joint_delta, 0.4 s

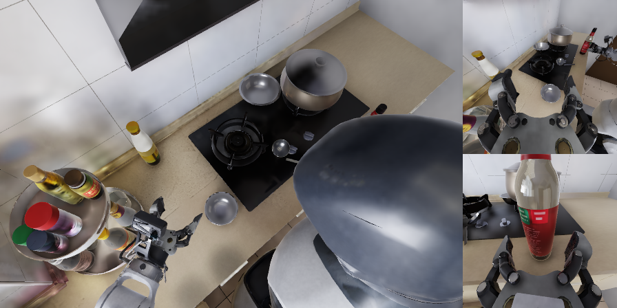R joints -140 -71 134 -94 -59 -35 -37, 201 -560 82, 100 -8 2, -8 -100 1, 110. L joints 107 -31 -115 -130 13 -38 -24, 352 173 315, 47 -87 -14, -88 -47 0, 95. Camera 140 185 980, 33 -28 -90, -64 -77 0

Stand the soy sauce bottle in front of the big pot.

R422455542461505464467499 L500500500500500500500501
